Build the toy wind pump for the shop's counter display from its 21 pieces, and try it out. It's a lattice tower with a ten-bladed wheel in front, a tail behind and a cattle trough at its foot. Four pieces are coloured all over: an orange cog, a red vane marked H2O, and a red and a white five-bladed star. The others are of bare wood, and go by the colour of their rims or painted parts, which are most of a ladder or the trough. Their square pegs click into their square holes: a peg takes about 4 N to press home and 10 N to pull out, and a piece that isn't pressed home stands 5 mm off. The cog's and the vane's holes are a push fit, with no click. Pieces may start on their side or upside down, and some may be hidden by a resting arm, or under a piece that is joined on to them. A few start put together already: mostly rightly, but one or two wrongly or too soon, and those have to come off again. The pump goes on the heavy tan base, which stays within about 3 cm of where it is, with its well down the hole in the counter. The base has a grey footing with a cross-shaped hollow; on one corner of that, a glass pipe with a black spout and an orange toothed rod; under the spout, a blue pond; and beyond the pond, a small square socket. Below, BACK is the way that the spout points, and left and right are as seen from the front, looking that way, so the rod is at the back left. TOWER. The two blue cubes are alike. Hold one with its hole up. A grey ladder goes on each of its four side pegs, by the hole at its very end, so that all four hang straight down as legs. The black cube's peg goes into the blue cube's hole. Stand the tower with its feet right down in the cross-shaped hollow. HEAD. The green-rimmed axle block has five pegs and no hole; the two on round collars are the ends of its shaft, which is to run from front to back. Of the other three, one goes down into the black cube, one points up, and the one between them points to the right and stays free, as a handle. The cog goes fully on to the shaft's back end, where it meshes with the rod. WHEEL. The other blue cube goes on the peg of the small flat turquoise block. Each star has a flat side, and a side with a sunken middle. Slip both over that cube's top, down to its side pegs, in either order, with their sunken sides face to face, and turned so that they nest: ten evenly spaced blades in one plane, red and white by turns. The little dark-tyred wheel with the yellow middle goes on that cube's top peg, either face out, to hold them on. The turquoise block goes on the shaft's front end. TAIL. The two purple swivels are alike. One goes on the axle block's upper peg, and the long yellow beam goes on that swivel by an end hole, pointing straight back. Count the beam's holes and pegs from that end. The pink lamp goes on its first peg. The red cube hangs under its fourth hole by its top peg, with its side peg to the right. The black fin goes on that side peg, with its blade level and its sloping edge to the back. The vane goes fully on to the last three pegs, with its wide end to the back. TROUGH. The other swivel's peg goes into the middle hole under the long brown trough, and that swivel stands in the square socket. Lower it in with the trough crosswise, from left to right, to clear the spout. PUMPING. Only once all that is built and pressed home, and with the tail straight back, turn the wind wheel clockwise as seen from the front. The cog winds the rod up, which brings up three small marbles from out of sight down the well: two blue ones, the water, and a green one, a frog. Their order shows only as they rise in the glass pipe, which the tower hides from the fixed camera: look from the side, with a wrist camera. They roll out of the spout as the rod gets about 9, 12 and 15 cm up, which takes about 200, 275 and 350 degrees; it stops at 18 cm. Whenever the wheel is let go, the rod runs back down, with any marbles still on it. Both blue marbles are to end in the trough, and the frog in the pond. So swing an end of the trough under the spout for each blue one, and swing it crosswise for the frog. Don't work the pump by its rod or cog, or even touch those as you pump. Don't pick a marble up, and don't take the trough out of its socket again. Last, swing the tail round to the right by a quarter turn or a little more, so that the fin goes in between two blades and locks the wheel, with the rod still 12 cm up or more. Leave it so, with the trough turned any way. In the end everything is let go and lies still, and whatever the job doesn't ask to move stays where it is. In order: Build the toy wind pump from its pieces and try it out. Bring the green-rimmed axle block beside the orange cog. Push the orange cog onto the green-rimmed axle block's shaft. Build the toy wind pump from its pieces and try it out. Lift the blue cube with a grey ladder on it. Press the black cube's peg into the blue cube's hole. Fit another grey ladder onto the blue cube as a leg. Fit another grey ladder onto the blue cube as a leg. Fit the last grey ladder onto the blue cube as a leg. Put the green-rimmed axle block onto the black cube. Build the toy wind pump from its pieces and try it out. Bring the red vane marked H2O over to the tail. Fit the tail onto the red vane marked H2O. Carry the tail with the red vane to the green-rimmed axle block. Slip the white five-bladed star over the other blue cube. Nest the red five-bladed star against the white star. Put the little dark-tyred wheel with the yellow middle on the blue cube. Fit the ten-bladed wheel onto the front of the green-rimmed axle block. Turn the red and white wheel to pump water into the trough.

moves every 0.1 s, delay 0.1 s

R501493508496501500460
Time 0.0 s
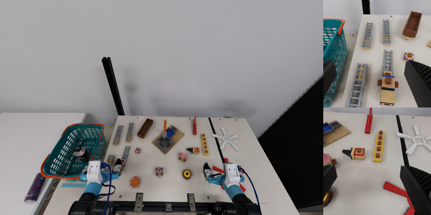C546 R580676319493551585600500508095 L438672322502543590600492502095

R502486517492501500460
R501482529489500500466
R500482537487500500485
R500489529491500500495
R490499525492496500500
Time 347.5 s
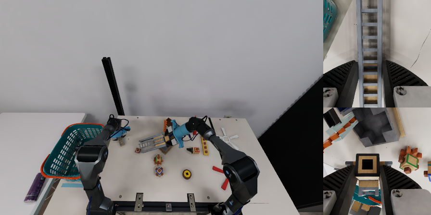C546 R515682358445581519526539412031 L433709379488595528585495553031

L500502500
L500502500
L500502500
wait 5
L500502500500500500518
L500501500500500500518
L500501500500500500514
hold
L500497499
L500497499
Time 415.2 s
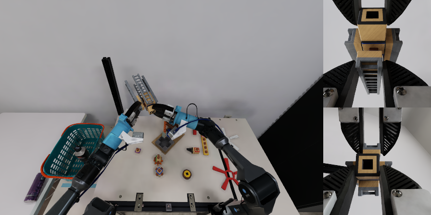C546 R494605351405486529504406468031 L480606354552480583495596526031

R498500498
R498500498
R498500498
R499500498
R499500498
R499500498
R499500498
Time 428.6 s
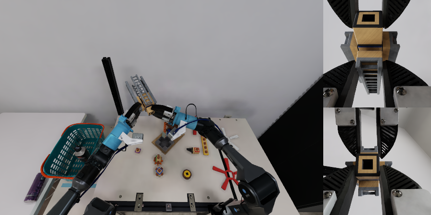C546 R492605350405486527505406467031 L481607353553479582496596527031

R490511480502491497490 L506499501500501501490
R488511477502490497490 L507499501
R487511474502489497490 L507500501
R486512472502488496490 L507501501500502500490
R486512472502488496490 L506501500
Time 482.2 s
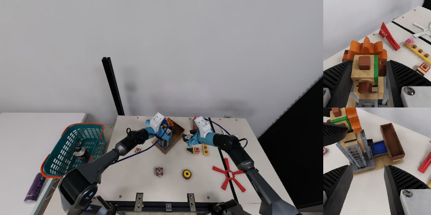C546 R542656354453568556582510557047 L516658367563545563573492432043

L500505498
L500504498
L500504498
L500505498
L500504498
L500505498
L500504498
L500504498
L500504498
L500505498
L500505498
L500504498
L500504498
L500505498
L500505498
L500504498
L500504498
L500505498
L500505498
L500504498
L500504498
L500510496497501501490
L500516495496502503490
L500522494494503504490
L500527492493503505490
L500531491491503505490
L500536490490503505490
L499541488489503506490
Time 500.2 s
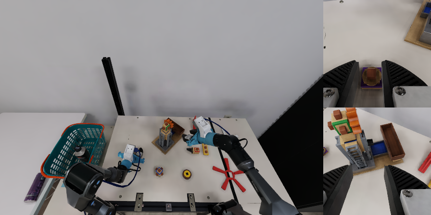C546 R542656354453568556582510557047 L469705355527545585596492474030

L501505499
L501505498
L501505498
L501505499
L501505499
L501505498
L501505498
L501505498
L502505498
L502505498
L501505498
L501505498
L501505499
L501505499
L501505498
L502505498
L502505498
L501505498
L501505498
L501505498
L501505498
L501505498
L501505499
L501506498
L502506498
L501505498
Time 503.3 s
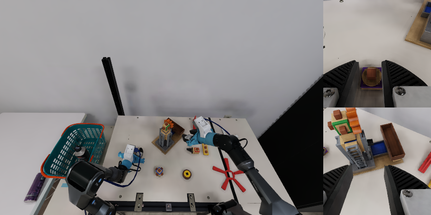C546 R542656354453568556582510557047 L469706356527545585596492474030

L501505497
L501505497
L501505497
L501505497
L501505497
L501505497
L501505497
L501504497
L501503498
L501503498
L501503498
L500503498
L500503497
L500503497
L500503498
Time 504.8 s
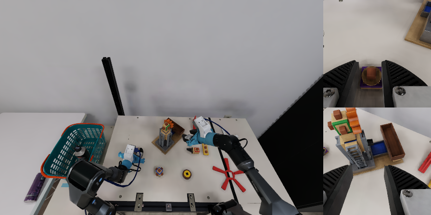C546 R542656354453568556582510557047 L469706356527546585596492474030

L500503498
L500502498
L500502498
L500503498
L500503498498501500471
L500502498498501500471
L499503497498500500485
L500504497498500500489
L499504497498500500489
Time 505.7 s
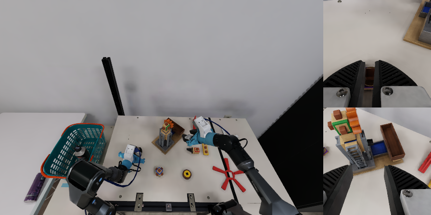C546 R542656354453568556582510557047 L470706356528545585596492473013

L498504497498500500489
L498504498
L499504497
L498504497
L498504497
L498504497
L498504498
L498504498
L498504497
L498504497
L498504498
L498504497
L498504498
L498504497
L498504497
L498504498
L498504498
L498504497
L498504498
L498504498
L498504497
L498504497
L498504498
L498504498
L498504498
L498504497
L498495498
L498486498
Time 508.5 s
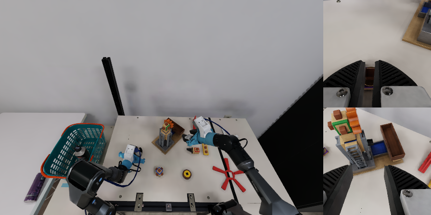C546 R542656354453568556582510557047 L470706355529545584596491472013

L499473501
L501462506501499500490
L506451516505499498490
L511445522507500496490
L518440525508502494490
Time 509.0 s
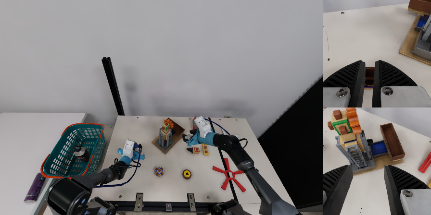C546 R542656354453568556582510557047 L471692359529543586596490473013

L522436525508503493490
L525435522508504493490
L527434519507505494490
L530435515506507494490
L533435512505509495490
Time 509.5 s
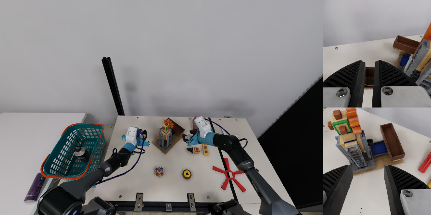C546 R542656354453568556582510557047 L481667369537531588593484467013

L536436508504510496490
L539437505503512496490
L544440501502514499490
L547446499500516501490
L545463497498516505490
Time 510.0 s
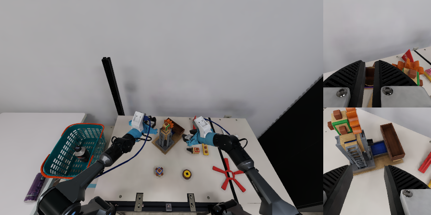C546 R542656354453568556582510557047 L498641372552524582585481451013

L539477495496515506490
L532487494495513507490
L525492495496510506490
L520497495496509507490
L516501495496508508490
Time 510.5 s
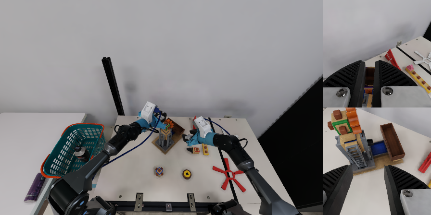C546 R542656354453568556582510557047 L510635370562532571578484439013

L514504495496508509490
L512504495497507508490
L510502496498506507490
L508503496498505507490
L506504497498505507490
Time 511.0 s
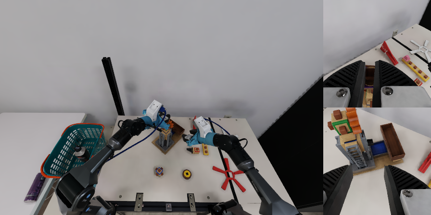C546 R542656354453568556582510557047 L515637370564541565574489434013

L504505497498504506490
L502503497498503504490
L501500497499502503490
L501497498
L501496498
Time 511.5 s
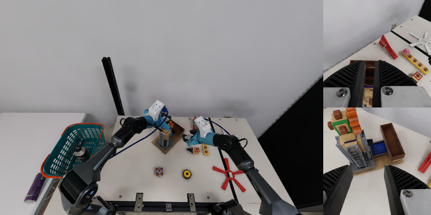C546 R542656354453568556582510557047 L515639369563546562573491432013

L501496498
L501497498
L502497498
L501497497
L501497498
L501496498
L501496498
L501496497
L501496498
L501497498
L501496498
L501496498
L501496498
L501497498
L501497498
L501497498
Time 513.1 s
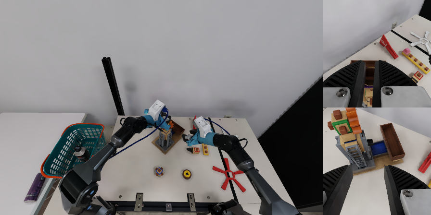C546 R542656354453568556582510557047 L515639369563546562573491432013

L501497498
L501497498
L501497498
L501497498
L501498498
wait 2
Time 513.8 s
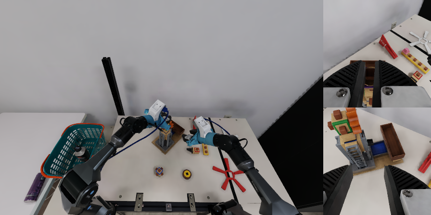C546 R542656354453568556582510557047 L516639369564547561572491432013

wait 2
L500504499
L500509499
L500511499
L500508500
L500506500
L500505500
L500507499
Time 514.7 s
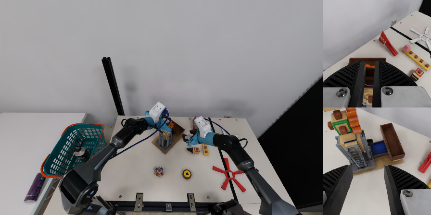C546 R542656354453568556582510557047 L516643369563548561572492431013

L500506499
L499503499
L499500500
L499498500
L499497500
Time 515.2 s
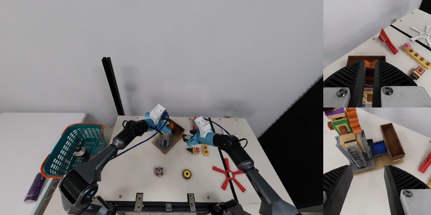C546 R542656354453568556582510557047 L516646368563548560572492431013

L498497500
L498497500
L499497500
L498497500
L498497500
L498497500
L498497500
L498497500
L499497500
L499498500
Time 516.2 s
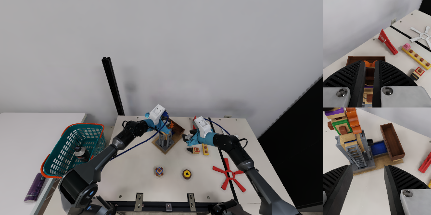C546 R542656354453568556582510557047 L516645368564547561572492431013

hold
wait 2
L499500500
L499501500
L499502500
L499503500
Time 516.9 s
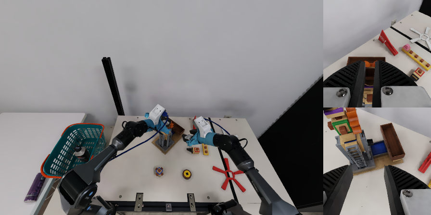C546 R542656354453568556582510557047 L516646368564547561572492431013

L499503500
L499503501
L500504500
L500505500
L499506500
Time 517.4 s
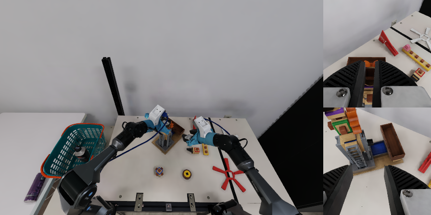C546 R542656354453568556582510557047 L516646368564546562572492431013

L500506499
L500506500
L500505500
L500504500
L500504499
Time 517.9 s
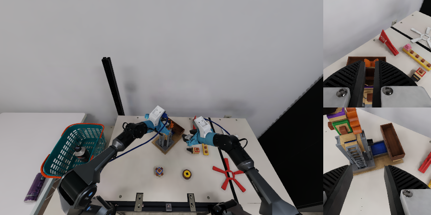C546 R542656354453568556582510557047 L516647368564546562572492431013

L500504499
L500504499
L500504499
L500504499
L500504499
L500504499
L500504499
L500503499
L500503499
L500503499
L500503499
L500503499
L500503500
L500503499
L500503500
L500503500
L500503499
L500503500
L500503500
L500503500
L500503500
L500503500
L500503500
L499505500
L499507500499500501490
L499513498498500502490
L499519497496501504490
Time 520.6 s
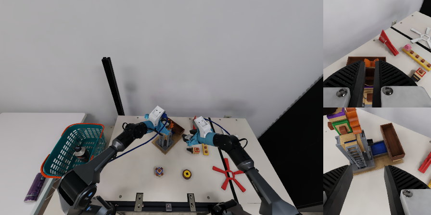C546 R542656354453568556582510557047 L515648368564545562572492432013

L499523496495501504490
L499527495494502505490
L499532494493502506490
L499536493492502507490
L499540491490502507490
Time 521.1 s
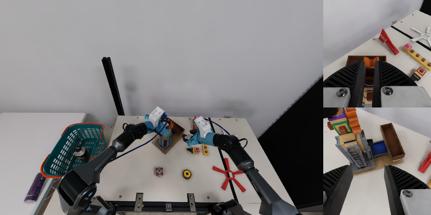C546 R542656354453568556582510557047 L515649368564546562572492431013

L498545490489503508490
L499544490489503508490
L498543491490502508490
L498542491490502508490
L498542491490502508490
L499529494493501505490
L499515498497501503490
L500503500500500501490
L499493502503499499490
L499489503503499498490
L499485503504499498490
L499486503504499498490
L500487503504499498490
L499487503504499498490
L499487503504499498490
L499487503504499498490
L499487503504499498490
L500487503504499498490
L500487503504499498490
